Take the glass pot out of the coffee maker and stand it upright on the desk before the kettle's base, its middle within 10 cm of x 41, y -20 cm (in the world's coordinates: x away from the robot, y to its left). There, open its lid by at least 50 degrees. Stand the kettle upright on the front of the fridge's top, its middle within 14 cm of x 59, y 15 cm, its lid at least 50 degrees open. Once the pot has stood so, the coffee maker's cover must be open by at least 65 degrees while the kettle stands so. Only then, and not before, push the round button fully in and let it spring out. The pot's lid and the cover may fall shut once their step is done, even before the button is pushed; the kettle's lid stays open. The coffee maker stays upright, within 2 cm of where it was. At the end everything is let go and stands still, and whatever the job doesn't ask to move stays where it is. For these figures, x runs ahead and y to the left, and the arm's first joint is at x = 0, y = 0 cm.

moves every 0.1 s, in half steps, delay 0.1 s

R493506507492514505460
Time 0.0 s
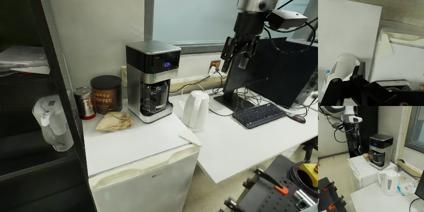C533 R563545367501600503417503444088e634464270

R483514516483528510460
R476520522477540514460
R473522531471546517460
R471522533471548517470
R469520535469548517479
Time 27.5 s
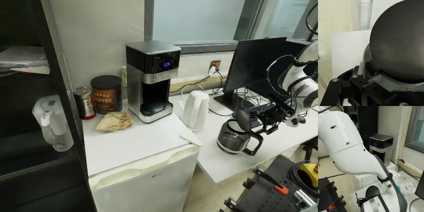C533 R621626398417555489481490598088e633492348

R537424448496496500500
R529432451
R514446458
R501460466494498503500
R493470469494498503500
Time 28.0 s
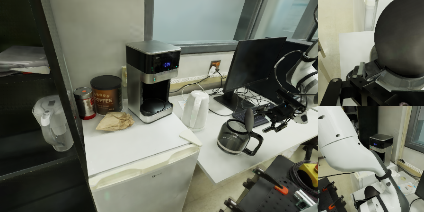C533 R627619395418556489480490597088e634489345

R493474471494496503500
R493474471494498503500
R496476476
R498482484
R499488492
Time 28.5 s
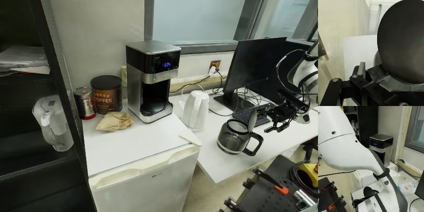C533 R626616392417554487479491597088e634487343

R500496498
hold
R500504504
R500506504
R500506504
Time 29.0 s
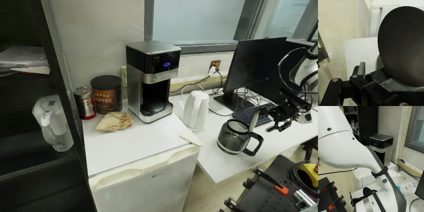C533 R626615391417554487479492597088e634486342

R502506504
R502506504
R504506504
R502506504
R502506504
R502506504
R502506504
R502504504
R503504506
R501502506
R500502504
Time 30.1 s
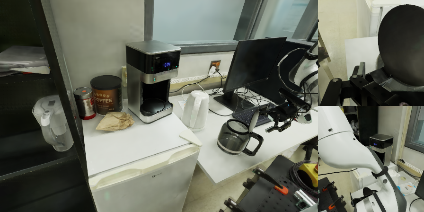C533 R626616391417554486479492597088e634486342

hold
hold
hold
R518490520
R538480541
R556472557
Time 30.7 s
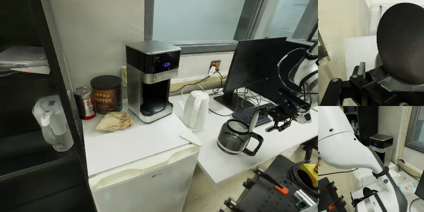C533 R628616394418555487479491597088e634487343

R559462567496502502500
R559460569494504503500
R552462565492504503500
R518464565488512503500
R486466566484518502500
